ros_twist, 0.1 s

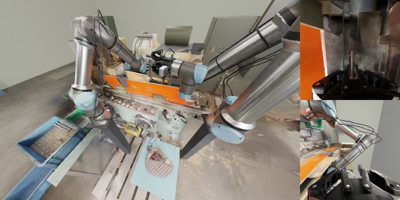R 200 56 687, 58 81 0, 0 0 100, 44. L 542 180 276, -10 -12 -99, 96 -29 -7, 22. Camera -337 0 881, 70 8 -71, 7 -100 -4

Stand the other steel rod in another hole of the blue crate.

right_twist: {linear: {x: 0.000, y: 0.000, z: 0.000}, angular: {x: 0.00, y: 0.00, z: 0.00}}
right_gripper: {position: 0.044}
left_twist: {linear: {x: 0.001, y: 0.000, z: -0.015}, angular: {x: 0.00, y: 0.00, z: 0.00}}
left_gripper: {position: 0.022}
